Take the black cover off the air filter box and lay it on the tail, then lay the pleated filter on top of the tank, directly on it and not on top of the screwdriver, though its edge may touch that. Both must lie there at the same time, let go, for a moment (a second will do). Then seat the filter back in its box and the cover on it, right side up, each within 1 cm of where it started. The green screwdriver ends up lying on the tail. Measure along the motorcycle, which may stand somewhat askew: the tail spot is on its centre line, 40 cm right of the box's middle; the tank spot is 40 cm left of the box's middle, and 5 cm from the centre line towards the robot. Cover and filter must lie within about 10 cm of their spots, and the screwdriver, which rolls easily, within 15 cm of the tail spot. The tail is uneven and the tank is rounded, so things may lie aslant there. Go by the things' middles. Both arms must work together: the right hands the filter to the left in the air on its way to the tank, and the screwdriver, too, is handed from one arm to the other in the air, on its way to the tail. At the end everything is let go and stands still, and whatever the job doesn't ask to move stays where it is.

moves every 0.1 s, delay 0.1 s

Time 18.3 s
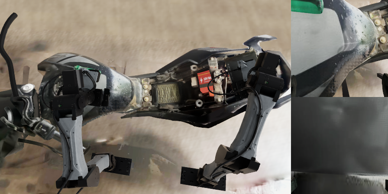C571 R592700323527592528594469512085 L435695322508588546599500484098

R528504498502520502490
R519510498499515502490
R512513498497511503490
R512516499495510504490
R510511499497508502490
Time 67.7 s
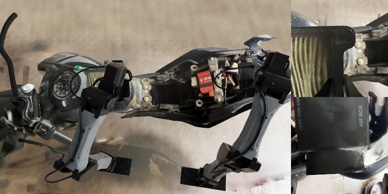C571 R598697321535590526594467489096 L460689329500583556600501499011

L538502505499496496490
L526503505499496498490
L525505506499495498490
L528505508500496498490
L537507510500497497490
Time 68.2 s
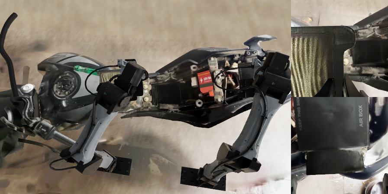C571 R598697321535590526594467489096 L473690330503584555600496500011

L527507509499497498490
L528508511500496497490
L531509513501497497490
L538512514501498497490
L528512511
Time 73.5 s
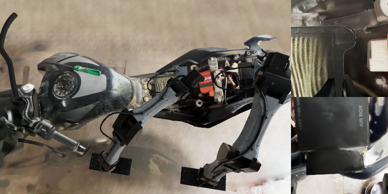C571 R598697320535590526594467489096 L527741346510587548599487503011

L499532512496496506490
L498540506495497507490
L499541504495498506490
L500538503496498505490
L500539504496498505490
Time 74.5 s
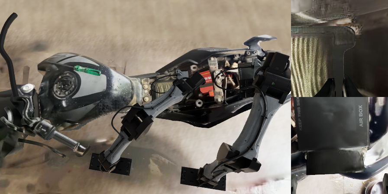C571 R598697320535590526594467489096 L527760347500592539600498504011

L498536504496498503490
L498528504497498502490
L497526504497498502490
L497526504497498502490
L497528504497498503490
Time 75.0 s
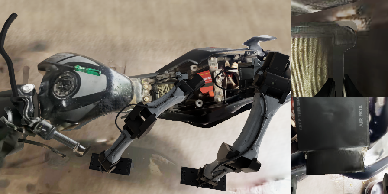C571 R598697320535590526594467489096 L527767346499593537600500504011

L496525503497498503490
L497517504498498502490
L498510504499498501490
L498510504
L498510504
L498510504
L498510504
L498510504
L498510504
L498510503
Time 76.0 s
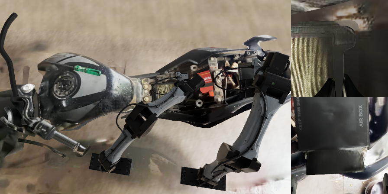C571 R598697320535590526594467489096 L527769347498593537600500504011

L497509503
L497508502
L498508502
L497507502
L497507502
L498507502
L497508502
L497508503
L497508502
L498507502
L498507502
L498507502499499501517
L497507502499499501517
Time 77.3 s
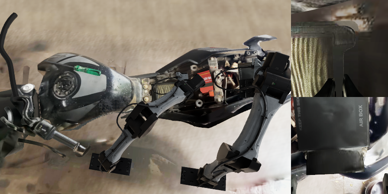C571 R598697320535590526594467489096 L528769347498593537600500504012

L498507503499499501513
L497508502
L497508502
L497508502
L495493502500498499500
L493478503502498498500
L493473503503498498500
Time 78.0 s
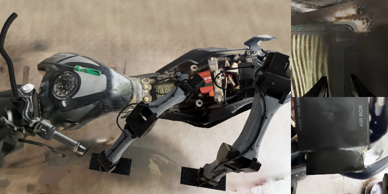C571 R598697320535590526594467489096 L528769347498593537600500504027

L495459503504498496500
L498449504506498494500
L499454504506498494500
L498452501506497495500
L496450496505496497500
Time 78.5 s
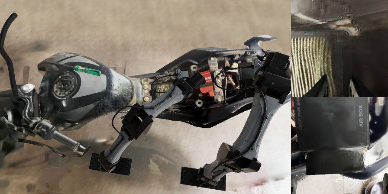C571 R598697320535590526594467489096 L527758347501592540600497504027

L497445494505495497500
L495440494506494496500
L494439490506493497500
L493441487506493497500
L497456493506494497500
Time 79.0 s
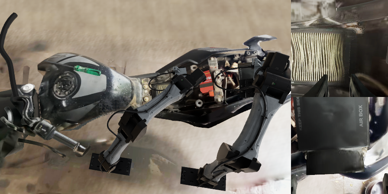C571 R598697320535590526594467489096 L523742343497592540599499510027

L490460493507492497500
L480461491507490498500
L475458489507489498500
L468458489508486498500
L464465490508484499500
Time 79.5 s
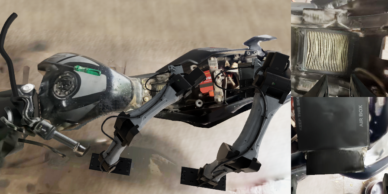C571 R598697320535590526594467489096 L518728340495589544598495520027

L463473492508484499500
L462474494509483498500
L459471496511482498500
L464473497510484498500
L462472497511483497500
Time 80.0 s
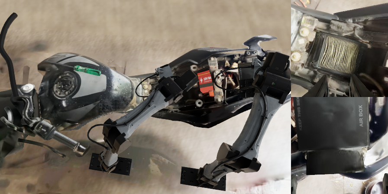C571 R598697320535590526594467489096 L507716336490585552593489536027

L459473497511482497500
L462477498509484498500
L461475498510483498500
L459475498511482498500
L463479498510484499500
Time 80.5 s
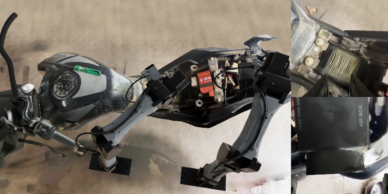C571 R598697320535590526594467489096 L495706334485579559584479550027

L460477499510483498500
L456477499509482499500
L458480499508483499500
R501511502497499502500 L456481501509483499506
R502521504495499505500 L454482502509483499506
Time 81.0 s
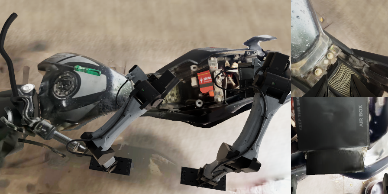C571 R598697320535590526594467489096 L482697334476574563572470562028

R503529505493499507500 L452485501507483501500
R504529505493499507500 L451488502506483502506
R503524504494499506500 L450492504505483502506
R502519502495499505500 L449494505504483502500
R502518501495499505500 L449496507503484502507
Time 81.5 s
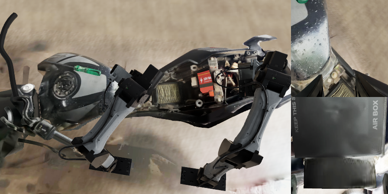C571 R599704322530593519595471491096 L466692336464569563557463573037

R503518501495500504500 L450498508502485503507
R503518500495500504500 L454500509501486503500
R503518500495499504500 L455501510500487503507
R504517500495499504500 L457502511500488504506
R503517500495499504500 L461503511499489504500
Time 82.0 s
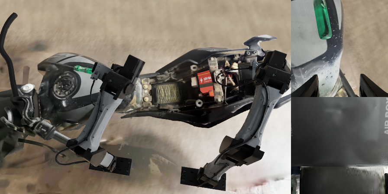C571 R600709323527595515596474492096 L447691341452568556541461583049

R502514500496499504500 L472504509498492504500
R501507499498499503500 L477504508498494504505
R500503499 L479503509498495503505
R500501499 L480501508499495503500
R500499499500500501500 L483501508500495503500
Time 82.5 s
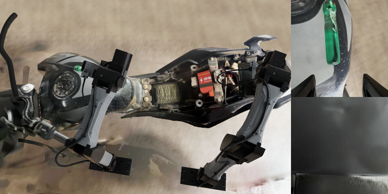C571 R600712323525596512597476493096 L437691343446568550532462587054

L487501508500496503500
R500498500 L487500507500497503500
R500497500501500500500 L487500507500497503500
R500496500 L487499506500497503500
R500496500 L490499503499497502500
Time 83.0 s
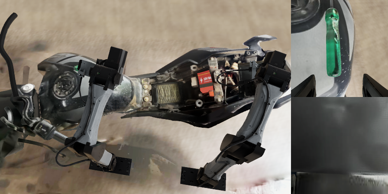C571 R600712322525596512597476493096 L433692345444568547528462588054

R500496500 L493498502
R500496501 L495498501
R500496501 L495500501
R500496501 L495500501
R500496501 L495501501
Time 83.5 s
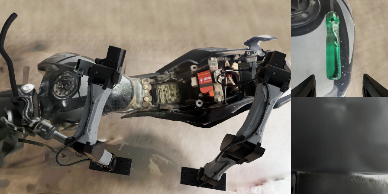C571 R600712322524596511597476493096 L432691345443568547528462588054

R500496501 L495501501
R500497501 L495501501
R500497501 L495501502
R501497501 L495501502
R501497501 L496500501
R501497501 L496500501
R501497501 L496500501
R501497501 L496500501
R501497501 L496500501
R500498501 L496500501
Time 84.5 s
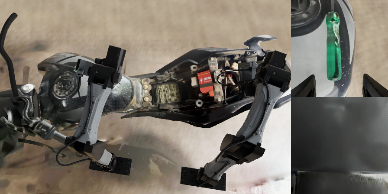C571 R600712322525596512597476493096 L432691345443568547528462588054

R500499500 L496500501
L497500501
L498500501
hold
hold
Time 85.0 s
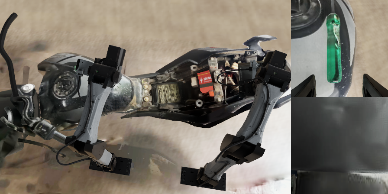C571 R600711323525596512597476493096 L431692345442567546527463589054

hold
R500500500501500500482
R500500500501500500482
R500500500500500500491
R500500499500500500493
R500500500500500500493
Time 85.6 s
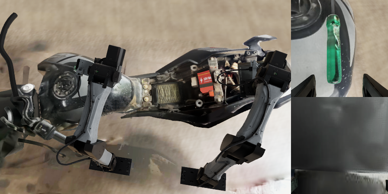C571 R600711323524596513597476493085 L431691345441567546527463589054

R500500500500500500493
R500484499506500496483
R499469498511500493490
R499463497513500492490
R488457496514494491490
R479457498513488490490
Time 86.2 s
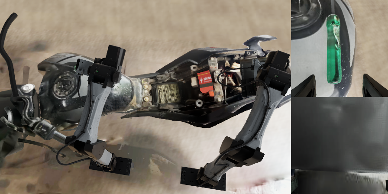C571 R600705323528594521596473491085 L431691345441567546527463589054

R481470498508489492490
R472482500504483495490
R467491501501479496490
R461494500500475496490
R457492500500473496490
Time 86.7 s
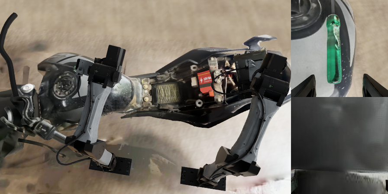C571 R593696322530590532594466505085 L431691345441567546527463589054

R457491498500473495490
R458492498499473495490
R458496500498473496490
R459499501498473496490
R458506504496473497490
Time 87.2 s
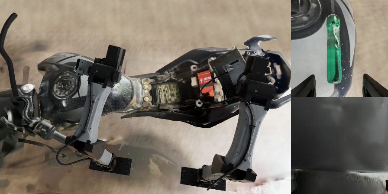C571 R578694323523589539585463536085 L431691345441567546527463589054

R458510507495473497490
R459515512494473498490
R459521516493473498490
R471520513494481499490
R470517515495480499490
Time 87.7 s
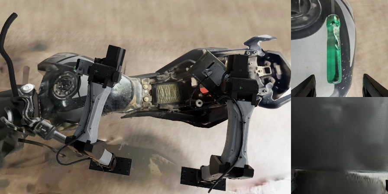C571 R563698327513591539568463564085 L431691345441567546527463589054

R467512517498479498490
R459512521498475498490
R456511523499474498490
R457512523499473498490 L494511507496500500500
R457514522499473499490 L487521514490499500500
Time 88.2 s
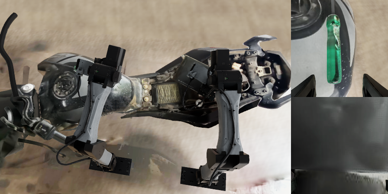C571 R551705333505594535547467582085 L431692346441567545527463589054

R469509516500481500490 L490520513491500500500
R471513515499481500490 L495521510491501498500
R469517515499481499490 L497518505492502497500
R470517514499482499490 L497515504493501497500
R471525511497482500490 L498515503493502497500
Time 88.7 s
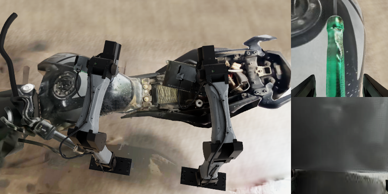C571 R541712339499595531525470592085 L425699350439570536525474593054

R475532509497483500490 L500514503494502497500
R475539508495483500490 L500514502494502497500
R479549502493485499490 L500515502493501497500
R484551501494487499490 L500516502493501497500
R489546498495490499490 L500515502494501497500
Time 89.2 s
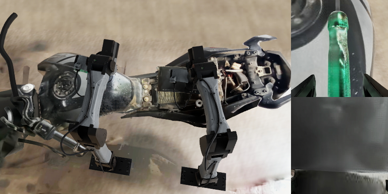C571 R535724344495596528508473596085 L423703350439573530525482595054

R490533497496492500490 L501512501496501497500
R490528497496493501490 L502510501497501496500
R490526498497494501490 L502508500498501496500
R491527498497494501490 L502507500498500496500
R491526497496495501490 L502506499499500496500
